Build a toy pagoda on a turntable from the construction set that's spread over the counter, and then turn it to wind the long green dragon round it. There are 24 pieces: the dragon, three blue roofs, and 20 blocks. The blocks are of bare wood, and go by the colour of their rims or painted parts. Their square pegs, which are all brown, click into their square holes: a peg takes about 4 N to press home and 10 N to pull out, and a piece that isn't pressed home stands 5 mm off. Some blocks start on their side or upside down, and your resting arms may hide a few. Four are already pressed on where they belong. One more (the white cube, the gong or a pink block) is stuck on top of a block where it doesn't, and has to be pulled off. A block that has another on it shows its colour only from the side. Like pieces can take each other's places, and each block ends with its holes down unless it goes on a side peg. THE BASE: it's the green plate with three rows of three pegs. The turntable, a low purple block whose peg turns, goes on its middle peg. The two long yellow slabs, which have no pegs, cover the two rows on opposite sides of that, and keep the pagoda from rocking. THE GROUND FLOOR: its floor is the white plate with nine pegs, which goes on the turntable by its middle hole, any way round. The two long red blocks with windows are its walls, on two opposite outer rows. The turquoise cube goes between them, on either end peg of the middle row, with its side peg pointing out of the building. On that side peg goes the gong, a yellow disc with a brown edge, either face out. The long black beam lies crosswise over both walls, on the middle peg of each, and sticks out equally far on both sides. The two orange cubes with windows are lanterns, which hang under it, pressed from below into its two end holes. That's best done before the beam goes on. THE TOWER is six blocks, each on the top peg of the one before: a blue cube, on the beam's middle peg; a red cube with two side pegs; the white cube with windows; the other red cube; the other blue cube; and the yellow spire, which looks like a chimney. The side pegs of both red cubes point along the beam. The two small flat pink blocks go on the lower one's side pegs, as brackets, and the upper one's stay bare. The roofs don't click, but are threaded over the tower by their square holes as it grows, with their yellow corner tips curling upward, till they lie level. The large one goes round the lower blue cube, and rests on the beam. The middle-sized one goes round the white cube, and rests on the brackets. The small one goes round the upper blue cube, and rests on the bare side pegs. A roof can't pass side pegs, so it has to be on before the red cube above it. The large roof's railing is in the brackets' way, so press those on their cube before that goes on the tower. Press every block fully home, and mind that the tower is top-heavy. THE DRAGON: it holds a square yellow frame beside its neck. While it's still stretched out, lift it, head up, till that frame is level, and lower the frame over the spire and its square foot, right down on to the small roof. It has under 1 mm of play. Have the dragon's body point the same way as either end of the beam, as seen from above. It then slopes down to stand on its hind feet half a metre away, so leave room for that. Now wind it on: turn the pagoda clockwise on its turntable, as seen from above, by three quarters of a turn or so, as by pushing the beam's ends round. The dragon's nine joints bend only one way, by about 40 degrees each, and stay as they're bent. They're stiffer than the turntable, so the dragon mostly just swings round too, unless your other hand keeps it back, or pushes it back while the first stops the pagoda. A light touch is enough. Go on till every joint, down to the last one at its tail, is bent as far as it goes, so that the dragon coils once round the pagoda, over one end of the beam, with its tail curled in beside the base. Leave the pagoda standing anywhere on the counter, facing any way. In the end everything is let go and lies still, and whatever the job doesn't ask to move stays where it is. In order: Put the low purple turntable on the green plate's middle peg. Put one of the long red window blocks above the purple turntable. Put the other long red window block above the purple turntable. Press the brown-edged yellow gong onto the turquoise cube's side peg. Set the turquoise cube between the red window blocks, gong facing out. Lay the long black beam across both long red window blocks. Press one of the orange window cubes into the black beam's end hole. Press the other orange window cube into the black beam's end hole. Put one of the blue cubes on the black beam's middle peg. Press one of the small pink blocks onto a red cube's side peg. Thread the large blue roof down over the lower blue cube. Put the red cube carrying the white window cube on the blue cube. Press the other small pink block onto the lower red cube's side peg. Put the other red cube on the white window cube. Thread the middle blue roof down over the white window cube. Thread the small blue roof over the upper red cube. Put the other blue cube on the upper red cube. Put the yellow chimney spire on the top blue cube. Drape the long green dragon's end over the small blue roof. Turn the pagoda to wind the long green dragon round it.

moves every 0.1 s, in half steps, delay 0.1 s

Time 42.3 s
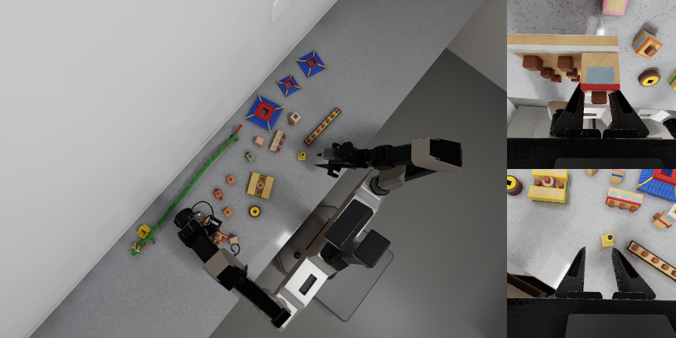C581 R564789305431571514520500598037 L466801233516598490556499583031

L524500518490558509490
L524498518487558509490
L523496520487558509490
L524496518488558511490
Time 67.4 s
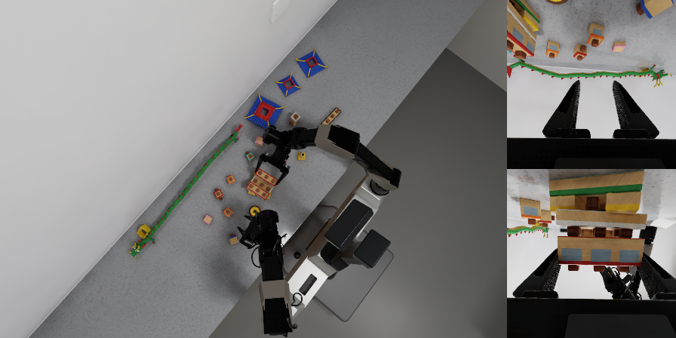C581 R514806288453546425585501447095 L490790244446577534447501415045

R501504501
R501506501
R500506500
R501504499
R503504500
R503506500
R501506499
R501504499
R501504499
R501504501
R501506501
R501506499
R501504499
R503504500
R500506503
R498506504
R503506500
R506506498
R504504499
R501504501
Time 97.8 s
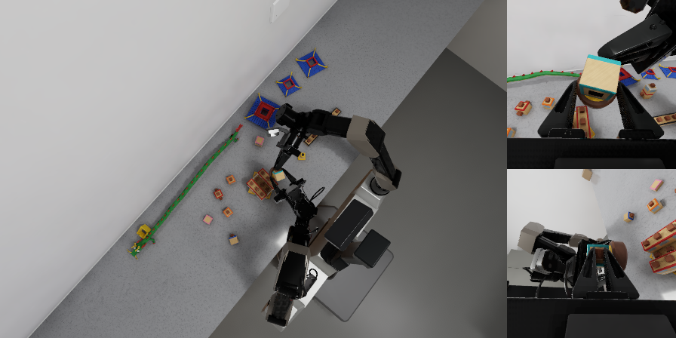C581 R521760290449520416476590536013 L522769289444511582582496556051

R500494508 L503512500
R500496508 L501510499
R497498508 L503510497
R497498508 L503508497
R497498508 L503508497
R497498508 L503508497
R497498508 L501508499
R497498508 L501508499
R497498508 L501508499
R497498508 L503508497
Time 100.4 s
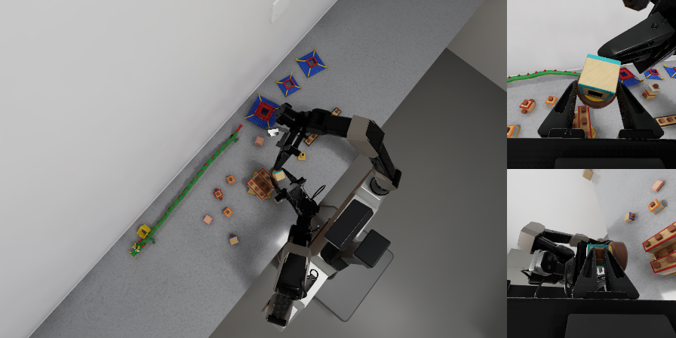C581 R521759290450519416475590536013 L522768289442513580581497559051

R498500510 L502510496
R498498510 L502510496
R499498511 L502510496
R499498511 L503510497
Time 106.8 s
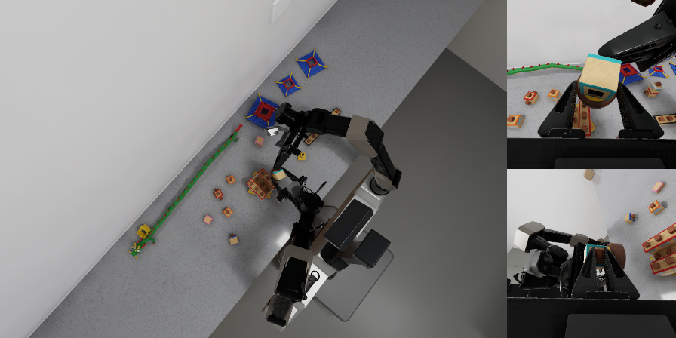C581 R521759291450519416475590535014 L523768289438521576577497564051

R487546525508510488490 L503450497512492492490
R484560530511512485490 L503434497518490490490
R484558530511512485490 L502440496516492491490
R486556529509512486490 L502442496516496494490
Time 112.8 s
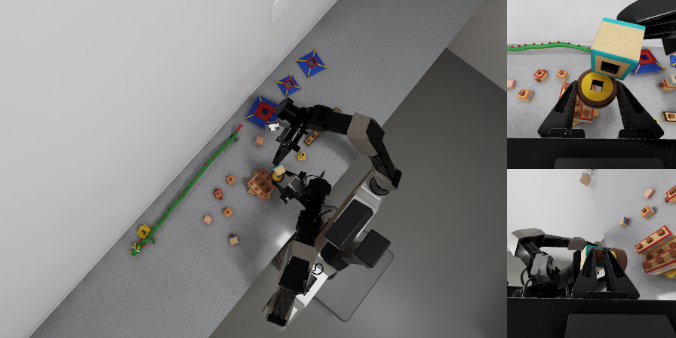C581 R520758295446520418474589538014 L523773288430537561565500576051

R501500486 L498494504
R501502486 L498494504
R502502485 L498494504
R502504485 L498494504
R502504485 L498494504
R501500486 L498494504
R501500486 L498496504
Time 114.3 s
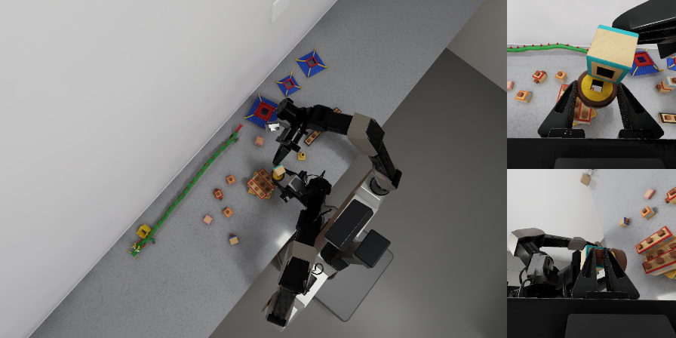C581 R520758295446520418474589538014 L524771289431535563567498575051

R502504485 L492494515501506501490
R502502485 L491494511
R501502486 L493490507501502501490
R501502486 L496492504
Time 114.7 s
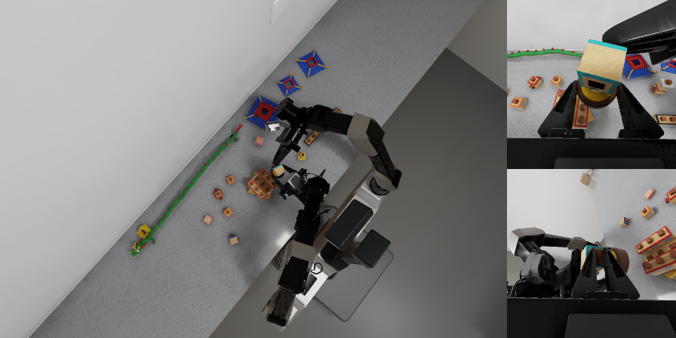C581 R520758294447520418474589538014 L523770292432534565569498572051

R502502490 L496498501
R503502492 L494498500
R500504492 L494498500
R500502492 L497498500
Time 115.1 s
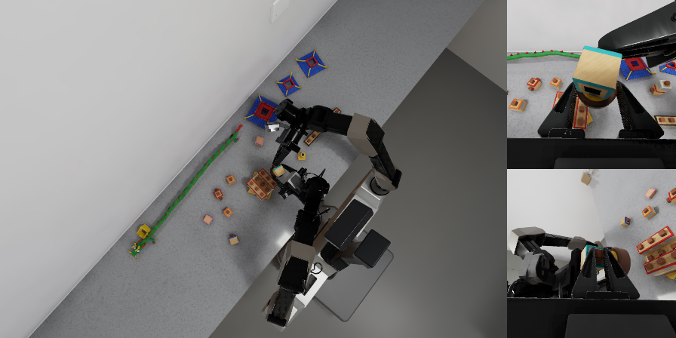C581 R520758294447520418474589538014 L523769292433534566569497572051

R500502492
R500504492
R500504492
R502504490
R503502492
R502502493
R500502492
R500504492
R500504492 L499502496499498501490
R500502492 L500504492496498501490
R502502490 L502502493
R502504490
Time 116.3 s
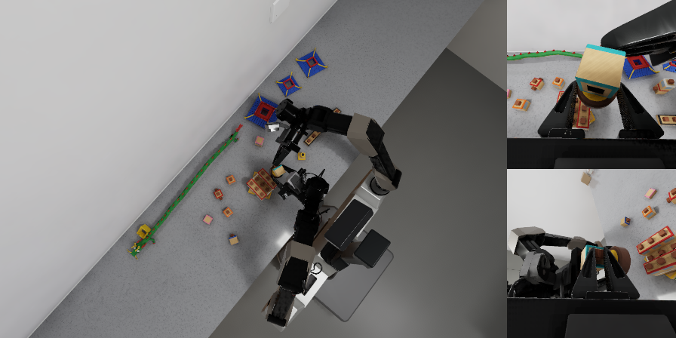C581 R520758294447520418474589538014 L522770291432535565569500572051

R503502492
R500500492
R500502492
R500502492
R502502493
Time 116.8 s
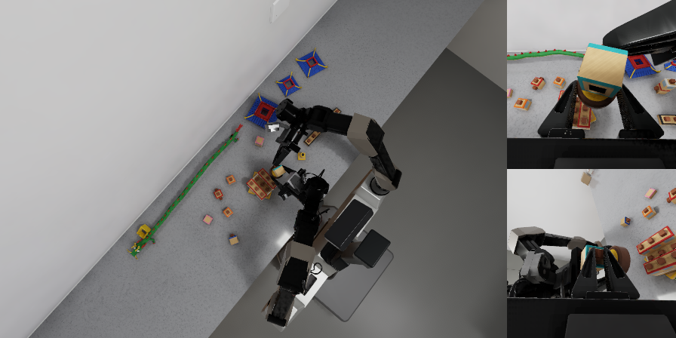C581 R520758294447520418474589538014 L522770291432535564569500573051

R502502493
R500504492
R500504492
R500504492
R503504492
R503504492
R500502492 L500496500
R500500492 L501492499
R500502492 L501488499
R502502493 L501486499501502499490
R502502493 L504488502
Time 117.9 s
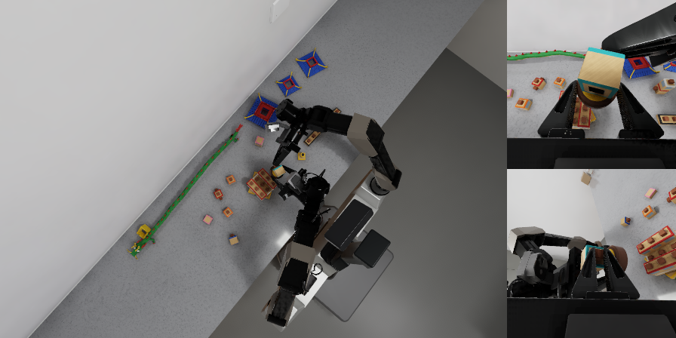C581 R520758294447520417474589538014 L522768291432535564569500573051

R500504492 L508490506
R500504492 L502492506
R502506493 L497494505
R502506493 L495498497
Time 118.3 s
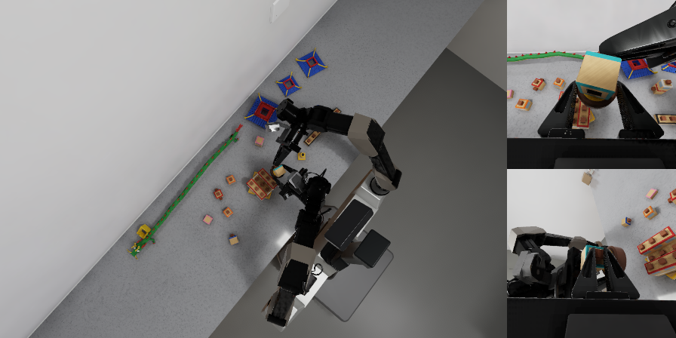C581 R521757294447519417473589538014 L523767291432535565569500572051

R500504492 L496500493
R499504493 L500498494
R500504494 L504500496
R500506494 L501500501
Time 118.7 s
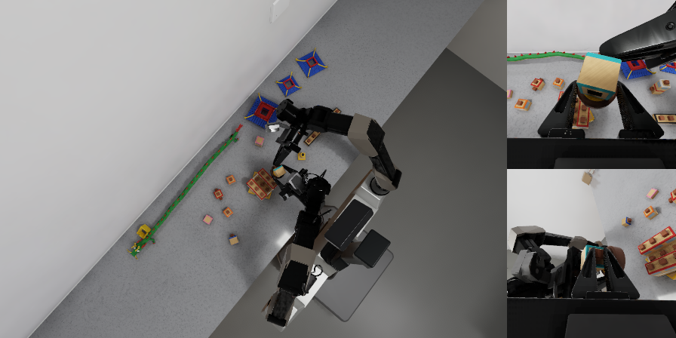C581 R521757293447519417473589538014 L523767291433534565569498572051

R500506494 L498500504
R500506494 L497502503
R500506494 L499502501
R500506494
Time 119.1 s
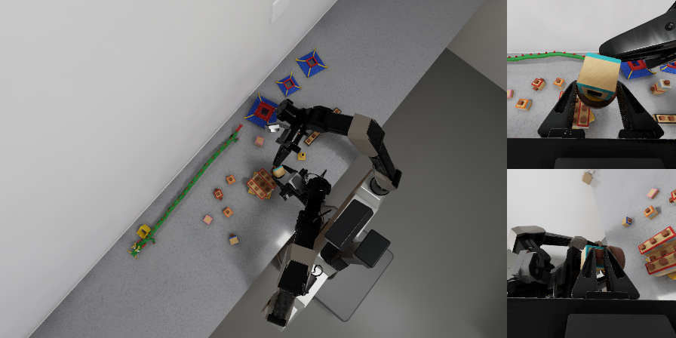C581 R521757293447519417473589538014 L523767290432535565569499572051

R500506494
R500506497 L499504501
R500504497 L499502501
R500504497
R500504497
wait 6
R499516499500502497490 L500488500504496499490
R496532498502504493490 L499474499509494498490
R497544497502504490490 L499462499514492495490
R497552500505504488490 L499446499520490496490
R497550503505504488490 L500446500520492496490
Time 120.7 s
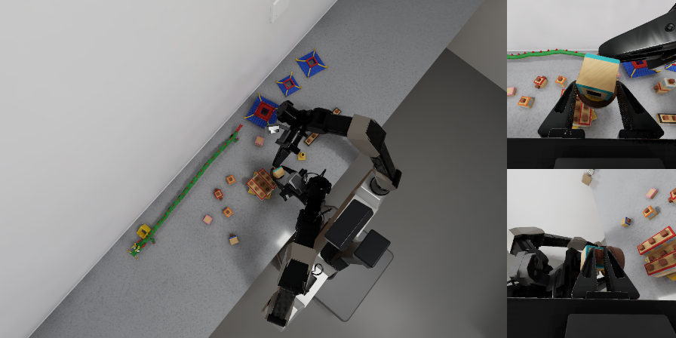C581 R520759293447519418473589538014 L523768290431536563567501574051

R496546504504504486490 L499446501520494496490
R497544503504504486490 L497446503520496496490
R496544504504504486490 L497446503520496496490
R499524499500502492490 L500466503511498498490
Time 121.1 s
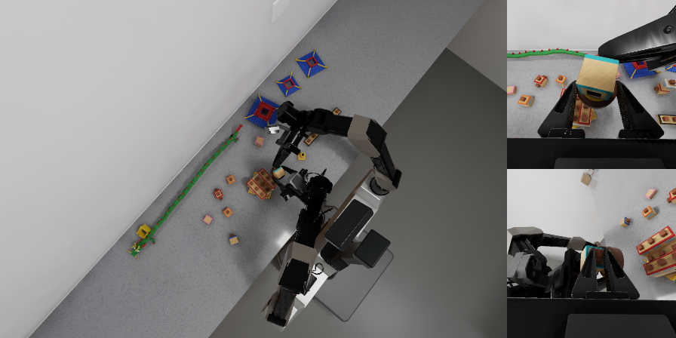C581 R520759293446519418473588539014 L523768290430535562567500575051

R502506493497498497490 L501488501504500499490
R503504492 L500490503503500497490
R503502492499498499490 L500492503
R503502492 L500492503
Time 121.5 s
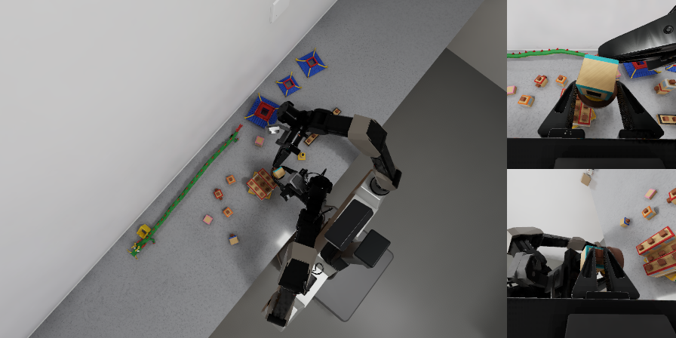C581 R520759293446519418473588539014 L523768290430536562567500575051

R502502493 L500492503
R502502493 L500490503
R503502492 L500490503
R503502492 L500490503
R502502493 L500490503
R502502493 L500490503
R503502492 L500490503
R503502492 L501492501
R503504492 L501492501
R503504492 L500492503
R503504492 L500492503
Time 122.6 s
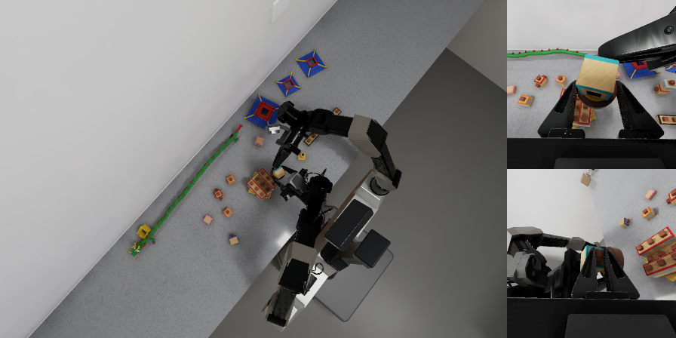C581 R520759293446519418472588539014 L523768290430535562566500575051

R503504492 L500492503
R503504492 L501492501
R503504492 L501494501
R502504493 L501494501
R502504493 L500494503
R502504493 L500494503
R503504492 L501494501
R502518496499500493490 L500482500507496499490
R499532499501500489490 L499472499513492497490
R496544501501502486490 L499462499519488494490
R493556504501504483490 L497450497522486494490
R494554505502504485490 L496452498519490497490
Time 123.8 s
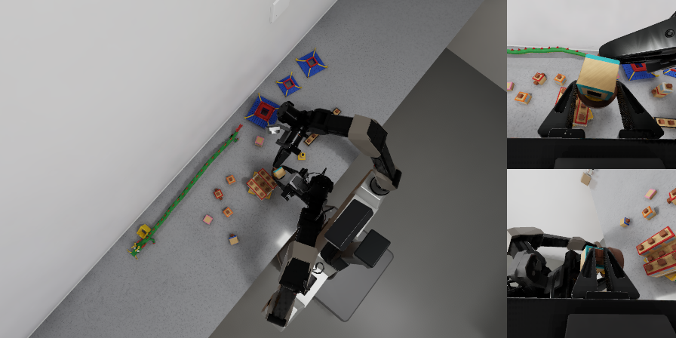C581 R520759292446519418472588539014 L524768290428535560563495578051

R494552505502504485490 L496452498517494498490
R497552505502504485490 L496452498516496497490
R497552505502504485490 L495454497514496498490
R499528499499500490490 L499478499506498500490
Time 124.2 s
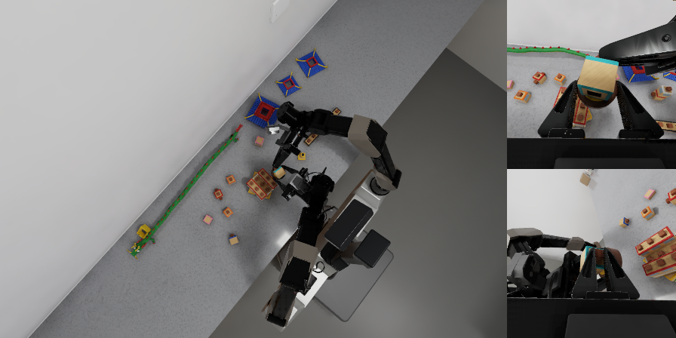C581 R520760292446520418473588539014 L524768290428534560562495578051

R503504492497498497490 L500502500499500501490
R503502492 L500504500
R503500492496498498490 L500504500497500500490
R503500492 L500504500
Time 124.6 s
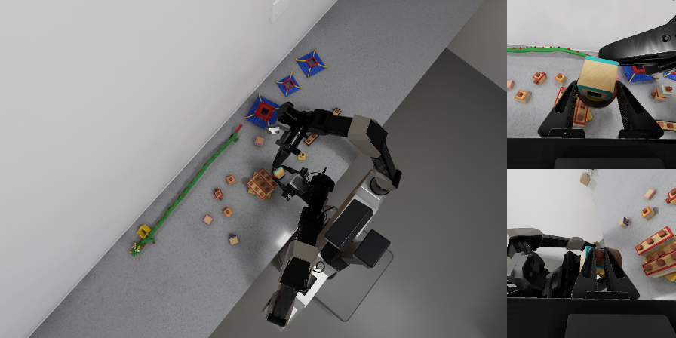C581 R520760292446520418473588539014 L524768290428534560562495578051

R505502493
R503502495
R503502495
R502502493
R502502493
R503502495
R502502493
R502502493
R503502492
R503502492
R502500493
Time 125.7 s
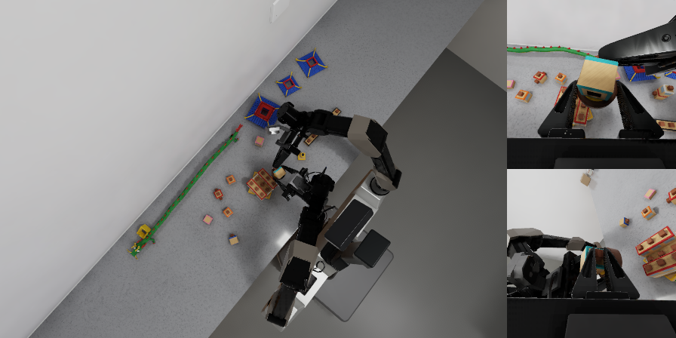C581 R520760292446519418472588539014 L524768290427535559562496578051

R502500493
R503500495
R500512497500500494490 L499486499506496498490
R499526501502502490490 L497474497512490495490
R498538504502504485490 L496464496516486494490
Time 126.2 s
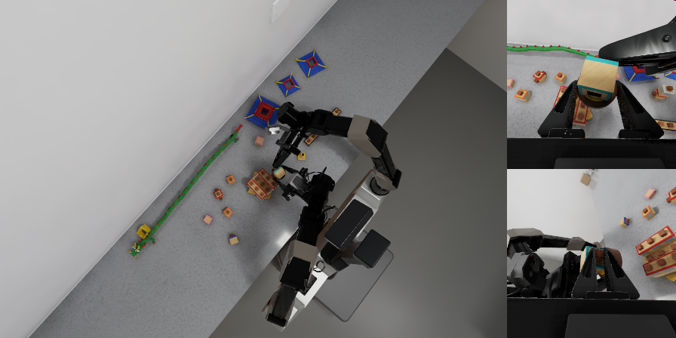C581 R520760292446519418473588539014 L524768290427535559561494579051

R495550507504506483490 L493452495519482494490
R494548508502504485490 L492454497516486497490
R495546510504504486490 L490454498516492499490
R495548510502504485490 L492456497516494499490
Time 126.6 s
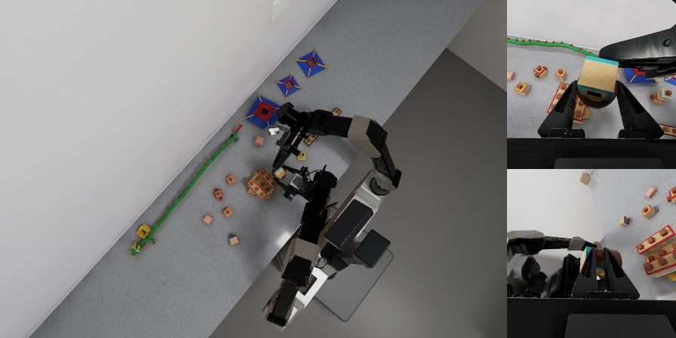C581 R520760292446520418473588539014 L524768290425536555556490582051

R497548508502506485490 L490456495514494498490
R501522501500502492490 L495480497506496500490
R503498495497498500490 L497506500496500501490
R503496495 L497508500
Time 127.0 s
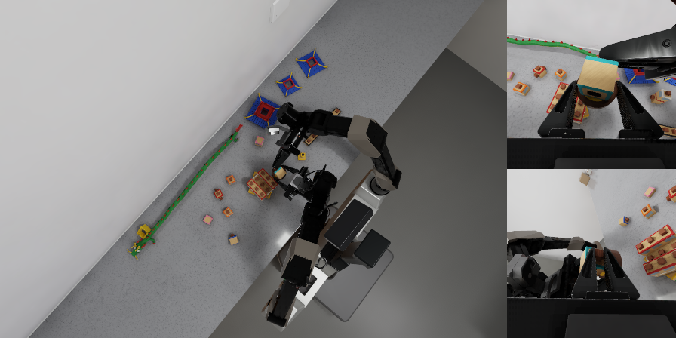C581 R520760292446520418474588539014 L524769290425536555556491582051

R505494493497496500490 L499510499497500500490
R503494495 L500508500
R503496495 L499508499
R502498496 L499504499
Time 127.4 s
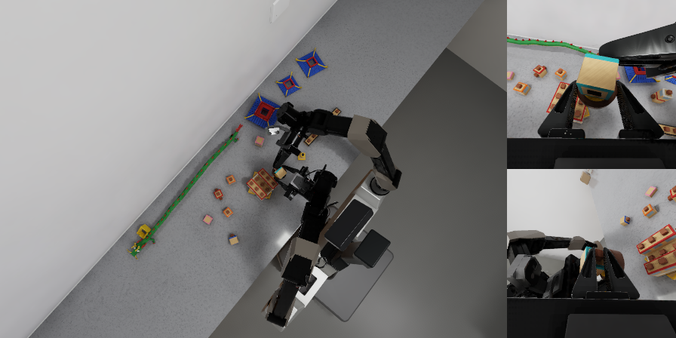C581 R521760292447520418474588539014 L524769290425536555556491582051

R502498496 L499504499
R502498496 L499504499
R502498496 L499504499
R502498496 L499504499
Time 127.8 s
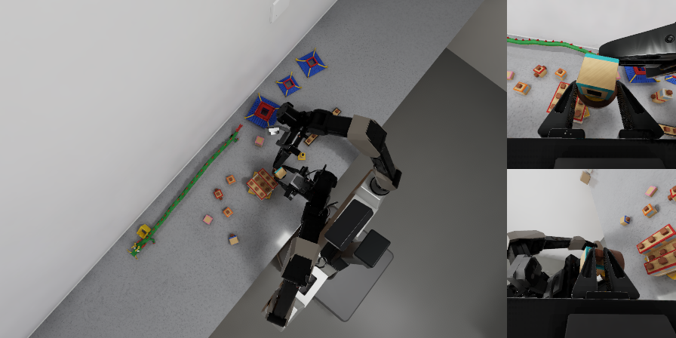C581 R521760292447520418474589538013 L524769290425536555556491582051

R502498496 L499504499
R502498496
R502498496
R502498496
R502498496
R502498496
R502498496 L499510501
R503496497 L500518503500498500490
R503496497 L500522503502492496490
R503494497 L500526503502488493490
R501496499 L500520503499490496490
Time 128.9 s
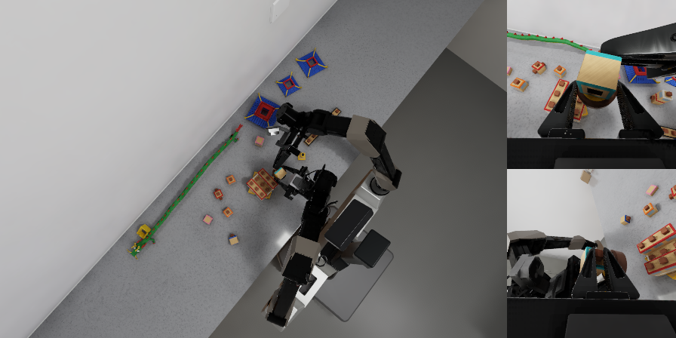C581 R521761290449519416474589537013 L525771290424538553552486584051

R498496507 L500514500497492497490
R498496510 L500510500
R498496510 L500506500
R498496510 L499506499
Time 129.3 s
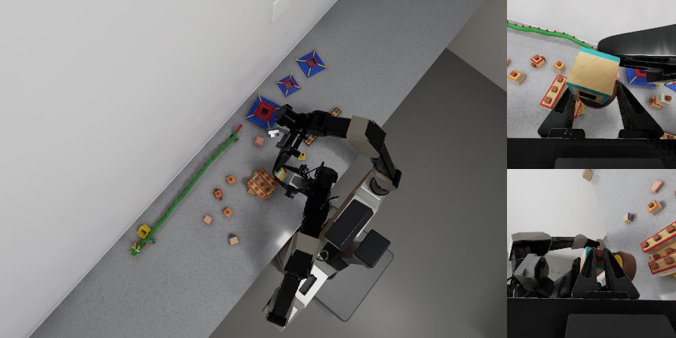C581 R521761290449519416474590536013 L525773291423539550548485586051

R497496511 L499504499
R497496511 L499504499
R498498510 L500504497
R498498510 L497504497
